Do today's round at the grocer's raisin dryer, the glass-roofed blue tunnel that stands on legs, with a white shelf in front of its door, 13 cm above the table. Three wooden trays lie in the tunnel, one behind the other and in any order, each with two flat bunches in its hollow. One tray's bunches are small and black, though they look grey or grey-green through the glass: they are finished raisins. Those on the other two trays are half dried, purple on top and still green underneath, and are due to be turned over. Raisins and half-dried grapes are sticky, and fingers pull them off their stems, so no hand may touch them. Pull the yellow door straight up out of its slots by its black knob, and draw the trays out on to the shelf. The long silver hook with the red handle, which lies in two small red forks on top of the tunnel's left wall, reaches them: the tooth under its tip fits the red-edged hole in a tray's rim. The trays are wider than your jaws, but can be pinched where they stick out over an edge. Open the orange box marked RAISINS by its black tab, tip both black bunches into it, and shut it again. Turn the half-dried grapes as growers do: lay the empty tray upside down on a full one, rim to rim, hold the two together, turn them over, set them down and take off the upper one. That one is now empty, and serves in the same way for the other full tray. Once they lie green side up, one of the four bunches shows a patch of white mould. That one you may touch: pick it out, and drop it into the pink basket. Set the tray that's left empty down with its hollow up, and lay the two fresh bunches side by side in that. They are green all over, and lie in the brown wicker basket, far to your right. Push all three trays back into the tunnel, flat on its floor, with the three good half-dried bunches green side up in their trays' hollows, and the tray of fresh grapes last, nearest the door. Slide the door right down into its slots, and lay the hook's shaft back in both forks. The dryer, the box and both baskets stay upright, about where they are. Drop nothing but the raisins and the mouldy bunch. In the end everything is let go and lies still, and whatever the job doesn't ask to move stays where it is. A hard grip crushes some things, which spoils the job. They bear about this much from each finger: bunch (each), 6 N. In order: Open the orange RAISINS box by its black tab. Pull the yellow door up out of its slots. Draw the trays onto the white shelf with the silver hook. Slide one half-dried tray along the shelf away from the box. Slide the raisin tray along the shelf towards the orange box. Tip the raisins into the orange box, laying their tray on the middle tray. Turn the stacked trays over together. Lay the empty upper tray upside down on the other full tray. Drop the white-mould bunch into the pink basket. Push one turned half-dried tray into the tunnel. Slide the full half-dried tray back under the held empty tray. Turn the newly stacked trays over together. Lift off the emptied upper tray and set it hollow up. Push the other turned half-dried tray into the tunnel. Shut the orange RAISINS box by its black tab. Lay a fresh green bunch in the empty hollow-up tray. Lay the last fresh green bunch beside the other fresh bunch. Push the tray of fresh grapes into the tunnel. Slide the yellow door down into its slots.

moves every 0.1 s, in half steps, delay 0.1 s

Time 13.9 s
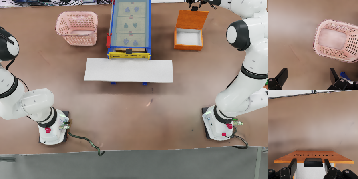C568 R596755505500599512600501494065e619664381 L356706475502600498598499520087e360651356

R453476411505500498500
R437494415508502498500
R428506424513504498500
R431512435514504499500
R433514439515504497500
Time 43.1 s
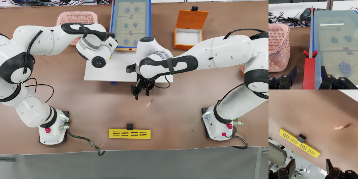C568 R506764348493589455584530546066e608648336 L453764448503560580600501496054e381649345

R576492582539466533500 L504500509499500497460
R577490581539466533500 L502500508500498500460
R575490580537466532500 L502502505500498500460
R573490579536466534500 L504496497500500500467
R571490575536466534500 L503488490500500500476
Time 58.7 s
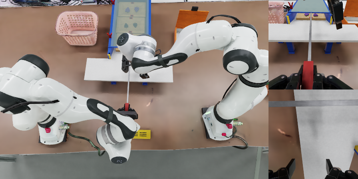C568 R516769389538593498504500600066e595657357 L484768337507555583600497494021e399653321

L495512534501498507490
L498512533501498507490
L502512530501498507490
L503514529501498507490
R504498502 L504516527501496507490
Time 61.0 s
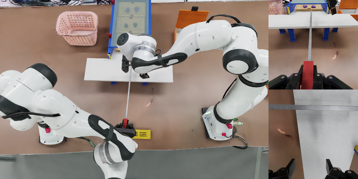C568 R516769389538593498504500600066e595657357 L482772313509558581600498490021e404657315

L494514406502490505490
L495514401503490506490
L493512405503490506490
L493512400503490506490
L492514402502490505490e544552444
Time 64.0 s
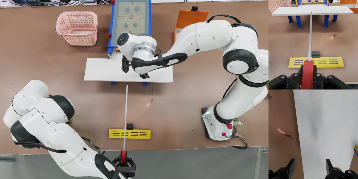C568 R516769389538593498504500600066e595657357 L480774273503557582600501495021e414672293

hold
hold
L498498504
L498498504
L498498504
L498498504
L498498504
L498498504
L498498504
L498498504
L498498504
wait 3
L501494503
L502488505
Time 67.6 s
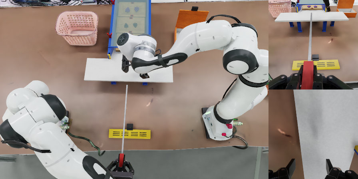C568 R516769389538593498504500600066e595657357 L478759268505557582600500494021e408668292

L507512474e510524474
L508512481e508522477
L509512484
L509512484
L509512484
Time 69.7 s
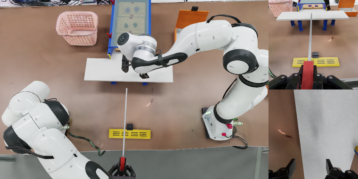C568 R515770389536593497504501600066e597656355 L479761264503557582600501496021e410672288

R558470518505498541500 L506534556505502498490
R574462520509498546500 L513546573
R582458517513498543500 L519554583505504496490
R576464512513500534500 L517548573503504495490
R572468510513500534500 L515544577504504493490
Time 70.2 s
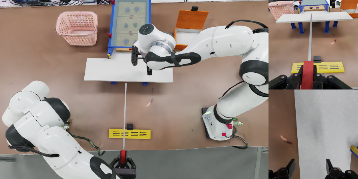C568 R521767393509599494504505600066e609649341 L480767274500553585600504497021e411671290

R568470510512498536500 L514540578502504492490
R557476508510498533500 L514530567500506491490
R557474508510498533500 L512522575499506490490e481468526
R553472504508498536500 L510516583499506490490e476462532
R544474499507496533500 L508508577499506490490
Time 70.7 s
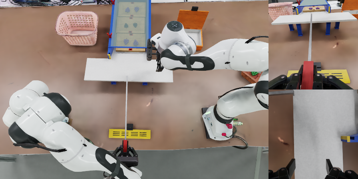C568 R530762396486599498505503600066e619647322 L482774288500551586600505498021e413670294

R546474500506496535500 L505506583498506492490
R546472500507496538500 L506506585497506494490
R539476496505496532500 L505508578497506494490
R541474495506496535500 L507508583497506494490
R541472495504496539500 L507510588497508494490
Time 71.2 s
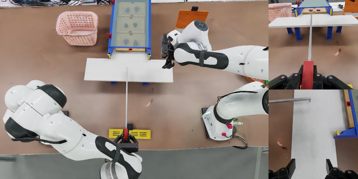C568 R539758400464593501505501600066e629648313 L482775304500550587600503499021e410665299

R533476493504496534500 L505508574496508495490
R531478494503496531500 L505504571496508495490
R524478493504494527500 L506500569496508495490
R511482488503494520500 L507494566496508495490
R502488488502494513500 L508490561496508495490
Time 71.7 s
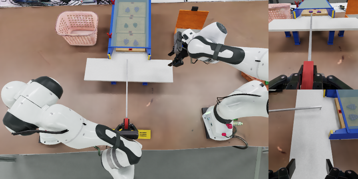C568 R546755402446584502506501600066e638650308 L483776318500550587600502499021e408662305

R492492485502494505500 L506486556495508497490
R490494485501494503500 L506486547495510497490
R489494487 L507490533495510497490
R489494487 L506492526495510497490
R492494489 L506494522497508496490
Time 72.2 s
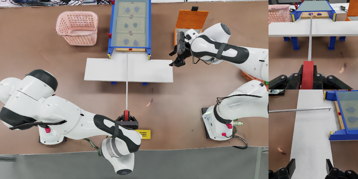C568 R547754401443582502505501600066e640650307 L483774329500550587600502499021e405659309

R495496493 L507494520497508496490
R497498496e494502490 L510496519497508496490
Re491502491 L510498515495508497490
L510498515495508497490
L510496515496508498490
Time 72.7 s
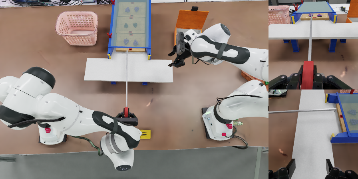C568 R545753400442581502503500600066e641651307 L483773332500550587600502499021e404657311

R504502500 L510496515497508496490
L511498508497508496490
L510500503497510496490
L510502499495510497490
L510502499495508497490
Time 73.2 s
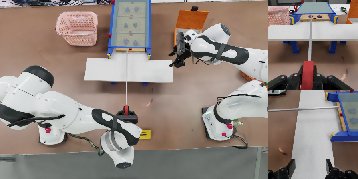C568 R546754400443582502503500600066e640651306 L483772335500550587600502499021e403657312

R497496501 L510500499496508498490
R497496501 L510500499497508496490
L507500499497506496490
L504500497
hold
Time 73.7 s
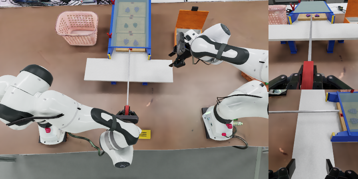C568 R546754400443582502503500600066e640651306 L484772335503551586600501496021e402656312

hold
hold
hold
hold
hold
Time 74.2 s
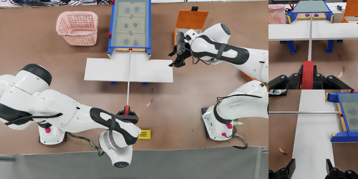C568 R546753400443582502503500600066e640651306 L484772334504552586600501495021e402656313

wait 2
R490508497500500491500 L496502503
R481512494500500484500 L494504506
R466522488498502467500 L494504506
R457530488498502453500 L495502504
R448536487498502444500 L497498505
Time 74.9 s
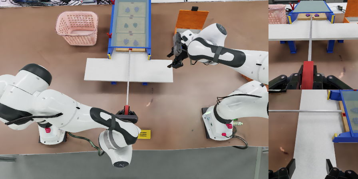C568 R543754398449586501502500600066e637650306 L483772335504551586600501495021e402656313

R440540488497502443500 L500492509
R439540492497504443500 L500486513
R437540495497504443500 L500482516
R434538496497504443500 L499480518
R431536497496504445500 L498478520
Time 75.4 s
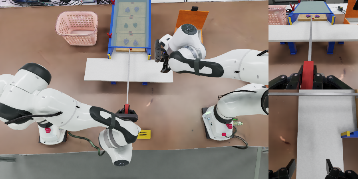C568 R534760393482598501502499600066e623648313 L483771337504551586600500496021e401655313

R427534496496504445500 L498480520
R423532495495504447500 L499480522
R419532494495504447500 L498482524
R414534494496504450500 L500484525
R420534497496504457500 L500488521500504504490
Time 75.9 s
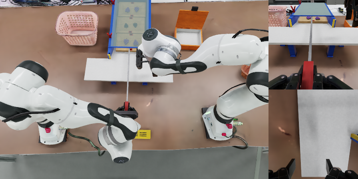C568 R526765390519598501502499600066e610648335 L483769340504551586600498497021e399654315

R424536497496504466500 L501490514500504504490
R442530498496504477500 L500496509497504505490
R458522502500504488500 L500498504494504506490
R473512504503502495500 L501500503493502505490
R483506507506500497500 L500500504491502504490
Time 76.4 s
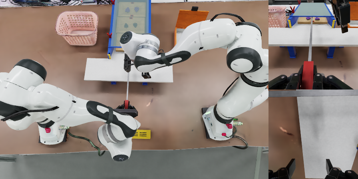C568 R518769388536593495504504600066e599656357 L484768341504552586600499496021e398653316

R486502504508500498500 L498500504491502504490
R489502503508500498500 L496500503493500505490
R491504500505500498500 L495502502495500504490
R495506502 L492506498495500504490
R498506504 L493510496495500504490
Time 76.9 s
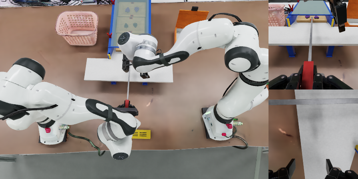C568 R516769389537593498504501600066e597657359 L484768342505554584600498495021e397653317

R500504504 L494512494495500504490
L497512494495500504490
L499512493
L499512493
L500516491
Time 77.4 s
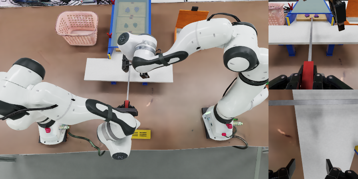C568 R516770389537593498504501600066e596658359 L484769341505554584600499494021e397653316

L498518487
L496520486
L495522484
L496524482
L499526481
L503528479
L503526470
L503522461495498502490
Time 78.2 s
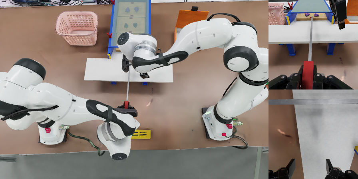C568 R516770389537593498504501600066e596658359 L483771341505554584600500494021e398653316

L502520446495496502490
L501516435495496502490
L500514413495496502490
L498512399
L496510386498494504490
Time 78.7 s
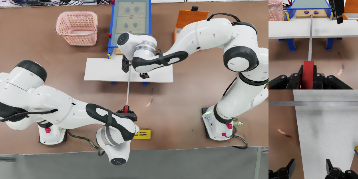C568 R516770389537593498504501600066e596658359 L483772333506556582600499493021e398654314

L495510383501494503490
L496510391503494504490
L494510394503494504490
L494510394503492504490
L496510400502492505490
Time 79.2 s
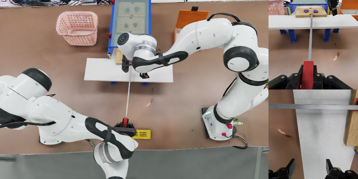C568 R516770389537593498504501600066e596658359 L482772315508557582600499492021e401656309

L495510397502492505490
L494510394502492505490
L493510396503492504490
L492510393503492504490
L489510394503492504490
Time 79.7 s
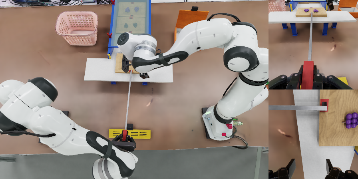C568 R516769389537593498504501600066e596658359 L481772298508558581600498492021e404660303

L491510399502492505490
L492510423502492505490
L493512434502492505490
L492512443502492505490
L490512447502492505490
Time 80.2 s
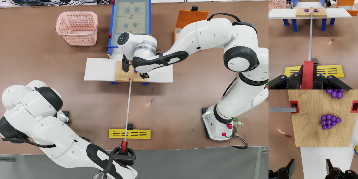C568 R516769389537593498504501600066e596658359 L481772284508558581600498491021e407664297

L489512449502492505490
L487510452502492505490e511532458
L487510461502492505490e508528461
L489510466504492505490
L489510469503494506490
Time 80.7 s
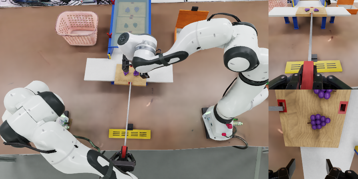C568 R516770389537593498504501600066e597658359 L481772278507558581600498492021e408667294

L489510469503494506490
L489510469503494506490
L491508475502492505490
L491508479502494505490
L491508484502494505490
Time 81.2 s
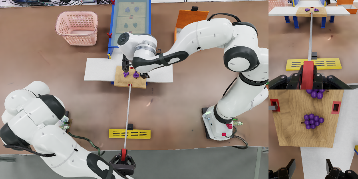C568 R516770389537593498504501600066e597658359 L480772275507558581600498492021e408668291

L492508486503494506490
L489510487503494506490
L489510487503494506490
L491508488503494506490
L495506493
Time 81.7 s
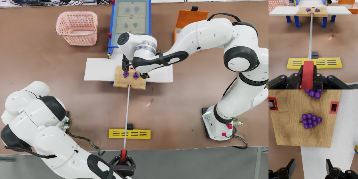C568 R516769389537593498504501600066e597657359 L480773274505558582600499494021e409669290

hold
hold
L501498503
L500496504
L498496504
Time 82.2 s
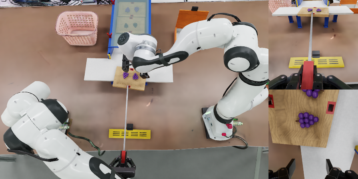C568 R516769389537593498504501600066e597657359 L480774273503557582600501496021e410671288

L498498504
L498498504
L498498504
L498498504
L498498504
L498498504
L498498504
L498498504
L498498504
L498498504
L498498504
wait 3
L501494503
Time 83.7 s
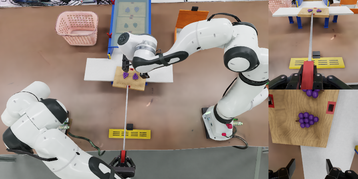C568 R516769389537593498504501600066e597657359 L479773273503557582600501496021e409671289

L502488505
L502472508
L503460511
L502448513
L500442513
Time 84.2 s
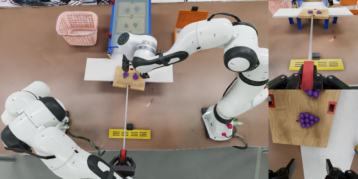C568 R516769389537593498504501600066e597657359 L480770274503557582600501496021e408669290

L498448512
L497456510
L497474505
L497488501
L496496486
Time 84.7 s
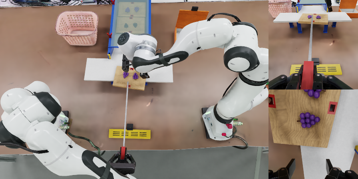C568 R516769389537593498504501600066e597657359 L480762277503557582600500496021e405665293

L496498473
L497496460
L500496450
L504498447
L507502449
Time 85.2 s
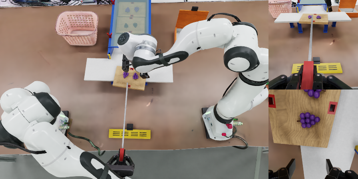C568 R516769389537593498504501600066e597657359 L478760274504558582600501495021e405665292

L509506455
L509508459
L509508462e510530465
L509506462e509528466
L509506462
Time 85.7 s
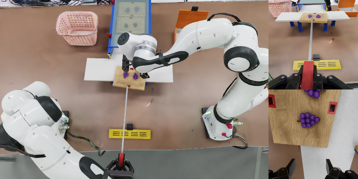C568 R516769389537593498504501600066e597657359 L478760268504558581600501494021e405667290

L510504469
L511506476
L511506483
L512506486
L511506488
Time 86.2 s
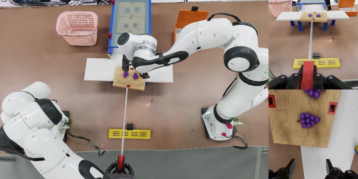C568 R516770389537593498504501600066e597657359 L478760266504558582600501495021e405668288

L509506487
L507504488
L505500491
L503498495
L503496499
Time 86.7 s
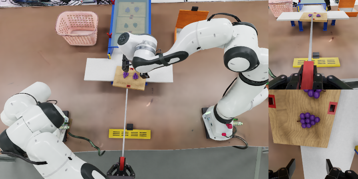C568 R516770389537593498504501600066e597657359 L479761264503557582600501495021e407671285

L501496503
L498498504
L498500504
L496500503
L498500504
L498500504
L498500504
L498500504
R505510491 L498506504501502498490
R511518483 L499512502503500499490
R520534472 L498524499505500498490
R525544466 L502536496508500498490
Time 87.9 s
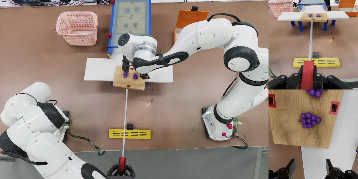C568 R517771388537593497504501600066e597657359 L479761264503556583600502496021e407671285

R522554473 L504544493513500498490
R515560481 L505550491515500494490
R508552490 L508542489515500492490
R503548499 L514534487514500492490
R496534503 L516518488509500491490
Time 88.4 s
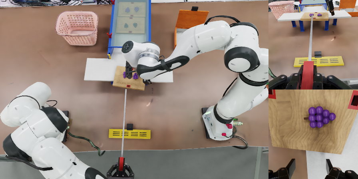C568 R520780384537593496503503600066e597657359 L477769264502552585600504496021e409675282

R494524503505502498500 L517506489507498492490
R491514504506500497500 L518498492505498491490
R491510504506500497500 L517496493505500491490
R490510506508500498500 L515498494504500493490
R490510506506502497500 L513500493504500493490
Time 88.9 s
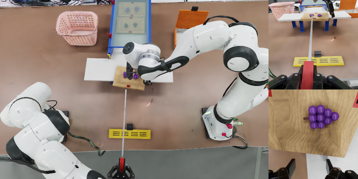C568 R521783383536593496503503600066e596658359 L478770264502551586600504496021e410678280

R481510506504502500500 L510500494504500493490
R472506505 L507502495
R462504507500500504500 L504502497
R456502510502500505500
R450502509501500507500
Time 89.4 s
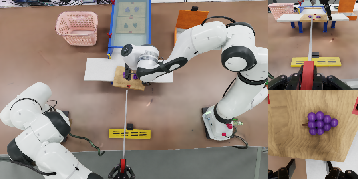C568 R518784384536593498503500600066e595659360 L479770263503549587600500496021e410680279

R442502510500500509500 Le489496494
R432502508499500511500 Le488496493
R423502508499500511500
R417502510498500512500 L495504497
R416504509498500512500 L495506497495500504490
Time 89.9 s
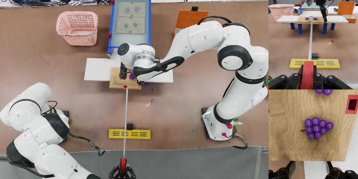C568 R509784385531595500503499600066e592661362 L480770263504547588600499496021e409680278

R415506510498500512500 L498504499495500504490
R415506510498502512500
R414506512498502512500
R414506512498502512500
R415506513498502512500
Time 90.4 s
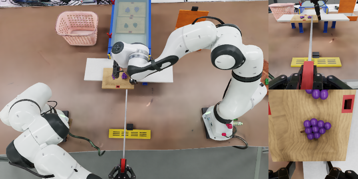C568 R496784386524597499503500600066e587666365 L479770263503549587600500497021e409680278

R415506513499500511500
R415506513500500512500e464544528
R414504512500502512500e465546526
R415504510498502512500
R413504509497502514500 Le489496494
